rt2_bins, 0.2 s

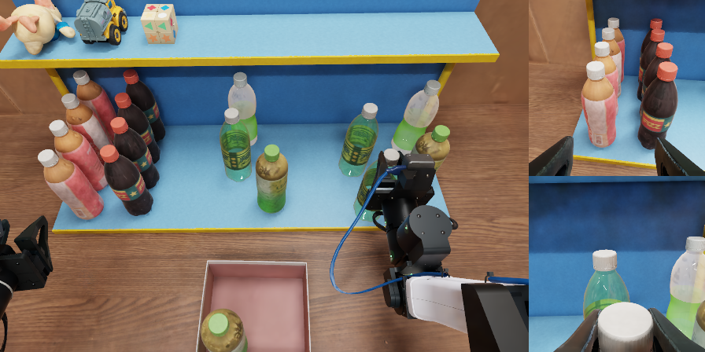R 416 -254 215, 100 -3 6, -3 -100 1, 29. L 261 331 276, 95 9 -29, 10 -100 0, 50. Camera 24 -21 741, 56 0 -83, -2 -100 -1

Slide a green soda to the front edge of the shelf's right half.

0 128 128 128 128 129 128 255 128 128 128 128 128 128 117
